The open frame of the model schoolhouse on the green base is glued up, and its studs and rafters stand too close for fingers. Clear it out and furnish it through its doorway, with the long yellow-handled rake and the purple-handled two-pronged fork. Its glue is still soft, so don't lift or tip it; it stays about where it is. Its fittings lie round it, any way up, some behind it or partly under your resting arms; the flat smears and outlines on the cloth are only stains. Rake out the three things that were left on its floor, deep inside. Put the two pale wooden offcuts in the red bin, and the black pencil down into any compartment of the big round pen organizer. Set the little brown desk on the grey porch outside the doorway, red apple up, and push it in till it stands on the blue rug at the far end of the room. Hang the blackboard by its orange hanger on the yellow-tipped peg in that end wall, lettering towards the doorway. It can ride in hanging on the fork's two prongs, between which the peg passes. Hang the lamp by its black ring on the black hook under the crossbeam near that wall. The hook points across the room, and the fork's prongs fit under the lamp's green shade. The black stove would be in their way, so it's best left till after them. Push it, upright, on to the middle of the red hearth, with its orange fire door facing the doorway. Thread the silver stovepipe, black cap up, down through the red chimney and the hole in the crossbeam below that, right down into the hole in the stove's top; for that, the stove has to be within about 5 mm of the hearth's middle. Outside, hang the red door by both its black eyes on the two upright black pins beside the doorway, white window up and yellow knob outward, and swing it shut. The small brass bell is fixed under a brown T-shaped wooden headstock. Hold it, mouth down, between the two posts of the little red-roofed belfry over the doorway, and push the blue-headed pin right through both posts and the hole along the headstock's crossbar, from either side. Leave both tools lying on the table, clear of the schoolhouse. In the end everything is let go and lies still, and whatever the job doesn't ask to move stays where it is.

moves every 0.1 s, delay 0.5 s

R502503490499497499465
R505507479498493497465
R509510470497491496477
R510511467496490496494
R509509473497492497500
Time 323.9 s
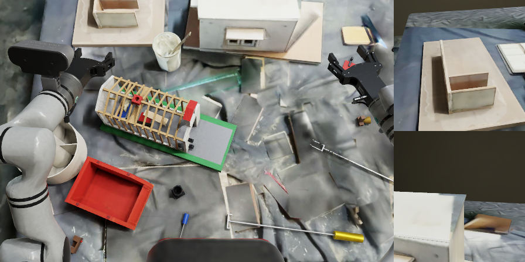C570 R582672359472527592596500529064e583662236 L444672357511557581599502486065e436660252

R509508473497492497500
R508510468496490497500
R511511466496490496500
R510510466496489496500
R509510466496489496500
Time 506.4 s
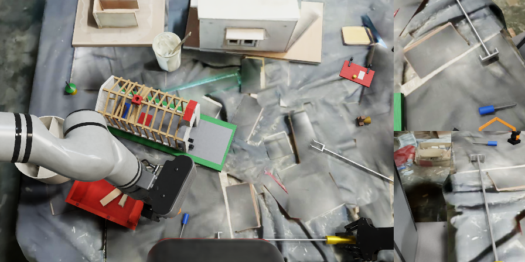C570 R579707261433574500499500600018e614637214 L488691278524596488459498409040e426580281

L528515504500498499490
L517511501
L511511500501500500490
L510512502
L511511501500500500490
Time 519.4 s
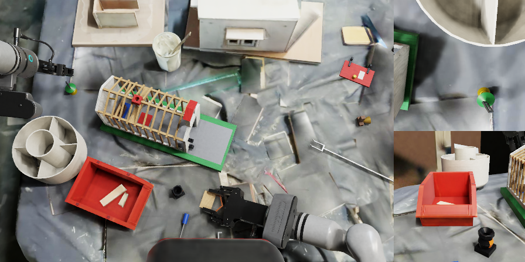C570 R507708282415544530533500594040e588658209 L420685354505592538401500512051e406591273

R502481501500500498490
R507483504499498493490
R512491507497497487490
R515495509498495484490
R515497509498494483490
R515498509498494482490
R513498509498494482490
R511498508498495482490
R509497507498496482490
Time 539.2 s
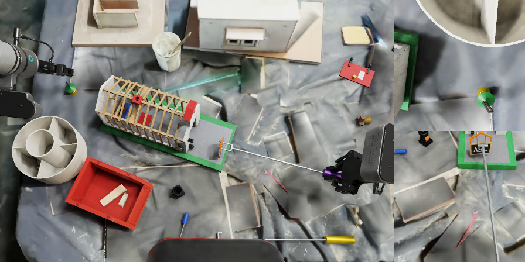C570 R569692296457589512529501596018e622618236 L420685354505592538401500512051e406591273

R491499504e497506505
R492499503501501500490e497507504
R492499502
R493499503
R494499503500501500490
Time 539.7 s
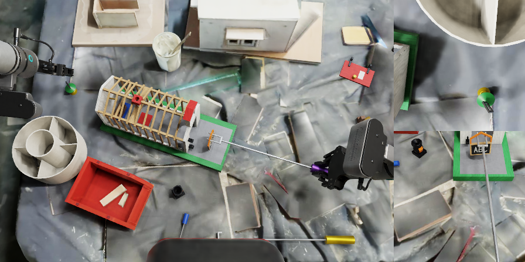C570 R565692298457589514532501595018e622619238 L420685354505592538401500512051e406591273

R496499502
hold
hold
hold
hold
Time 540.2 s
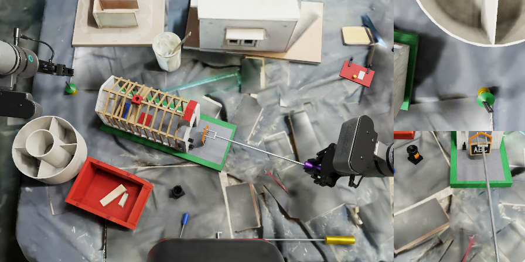C570 R562691299458589515534500594018e621620240 L420685354505592538401500512051e406591273

hold
hold
hold
hold
hold
hold
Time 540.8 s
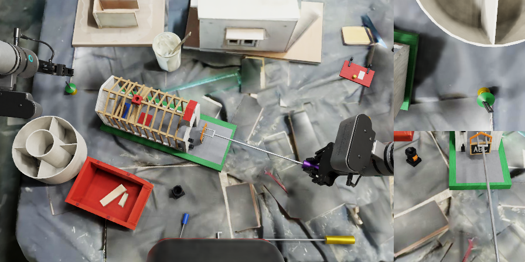C570 R561691299458589514534501594018e620620242 L420685354505592538401500512051e406591273

hold
R497500501497500501490
R494500502495500502490
R491499504496500502490
R489499504497499501490
R487499504
R487499504
R487500505
R486500506
R482499508
R479498510
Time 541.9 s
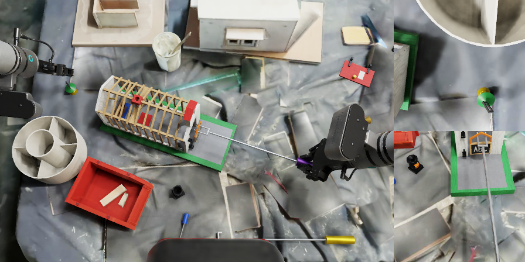C570 R557691301456589509533507594018e618621247 L420685354505592538401500512051e406591273

R476497513
R474497514
R473497513
R473497513
R473497512500500500490
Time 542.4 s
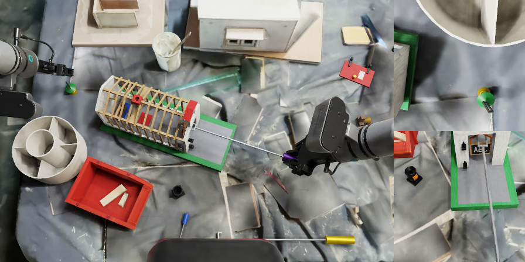C570 R547691305456589509533507594018e614622256 L420685354505592538401500512051e406591273

R472497512
R472497511500500500490
R473496511
R475497510501500501490
R478498509
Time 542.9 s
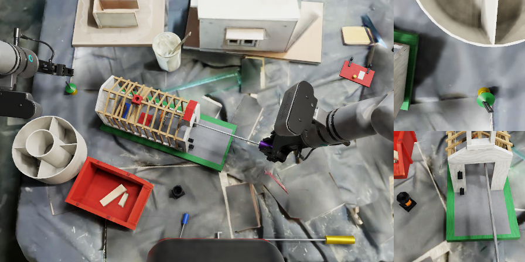C570 R535690311456589509534507594018e607623265 L420685354505592538401500512051e406591273

R482500507
R483500506
R485501505
R486501505
R491500504
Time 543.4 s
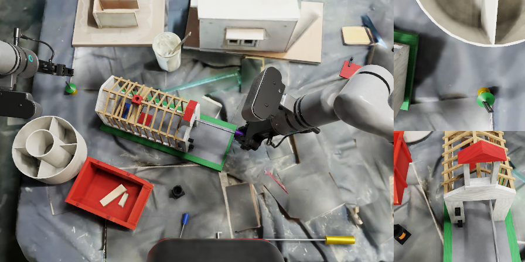C570 R521688317455589510534507594018e597624274 L420685354505592538401500512051e406591273

R495498502501500502490
R498497501501500503490e502506496
R499498498
R499500494
R499500495
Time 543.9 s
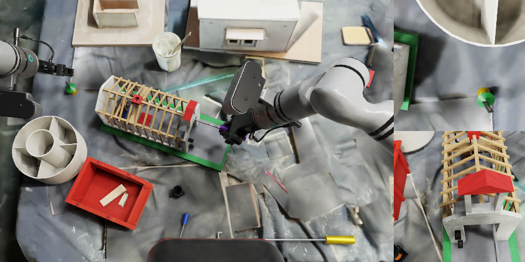C570 R515689319455589510534507594018e593624277 L420685354505592538401500512051e406591273

R499500495
R499501494500499500490
R499501494
R500501497
hold
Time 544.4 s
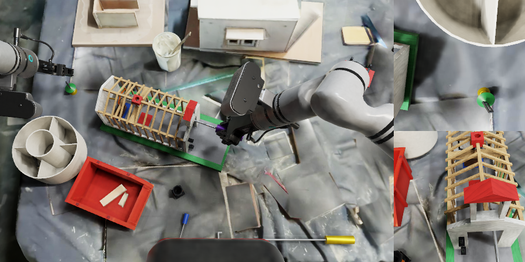C570 R514688318453588511534507594018e593625277 L420685354505592538401500512051e406591273

hold
hold
hold
hold
R497500502
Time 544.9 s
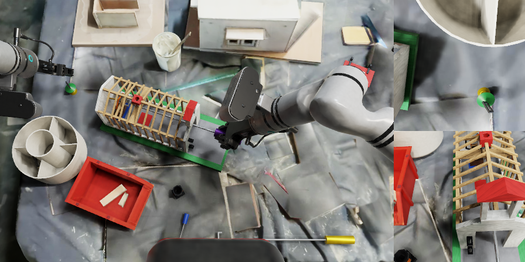C570 R513688316453588510533507594018e593626277 L420685354505592538401500512051e406591273

R493500503
R491499503
R490499503
R491500503500499501490
R490500503
R494500502
R497499501
R500503500
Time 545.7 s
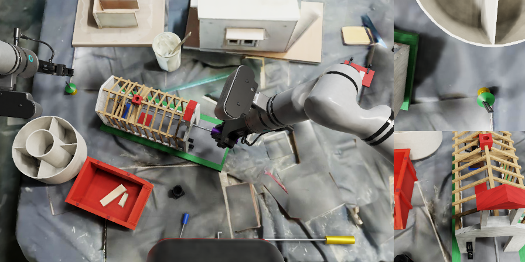C570 R510688317453588510533507594018e591626278 L420685354505592538401500512051e406591273

R500506500
R500505500
R500504500
R500506500
R500505500
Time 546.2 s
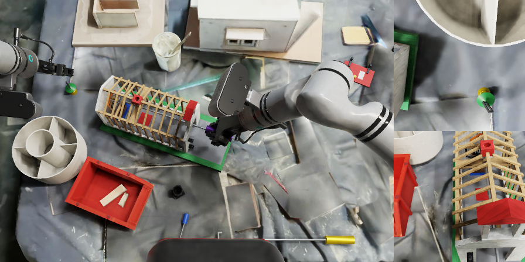C570 R508689318452587510532507594018e589626279 L420685354505592538401500512051e406591273

R500505500
R500506501500500499490
R501505500
hold
hold
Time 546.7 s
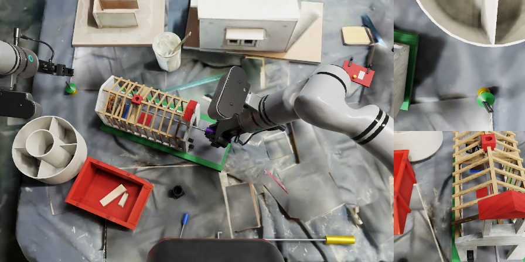C570 R508691318452587510532507594018e589628278 L420685354505592538401500512051e406591273

hold
hold
R502500499
R505500498
R505501499
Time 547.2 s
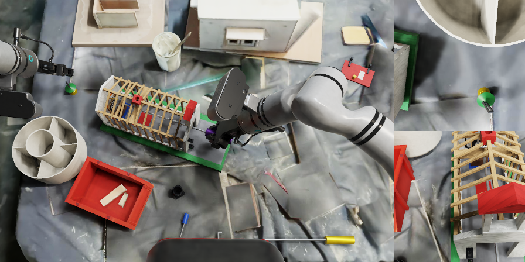C570 R508693318453588510533507594018e589628278 L420685354505592538401500512051e406591273

R506500499
R507500499
R509500499
R509500498
R506500498
R505500498
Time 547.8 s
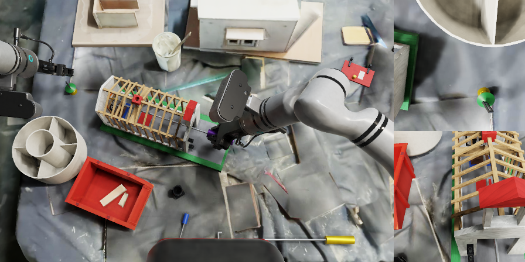C570 R510693317453588510532507594018e590628277 L420685354505592538401500512051e406591273

R507500498
R506500499
R503500500
hold
hold
